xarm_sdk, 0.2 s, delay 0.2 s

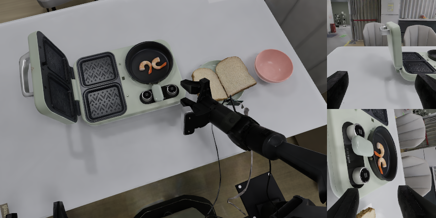R 394 -145 130, 81 36 -45, 52 -12 84, 47. L 184 284 193, 100 -5 -4, -5 -100 -2, 83. Camera 139 1 760, 33 -10 -94, -28 -96 0
right.set_servo_cartesian([393.8, -144.5, 130.1, 118.3, -16.8, 105.2])
right.set_gripper_position(477)
left.set_servo_cartesian([183.9, 284.1, 192.8, -150.4, -87.2, -32.2])
left.set_gripper_position(850)

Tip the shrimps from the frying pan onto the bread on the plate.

right.set_servo_cartesian([395.6, -115.9, 121.4, 118.9, -10.2, 111.3])
right.set_gripper_position(486)
left.set_servo_cartesian([184.0, 284.1, 192.9, -150.7, -87.3, -32.0])
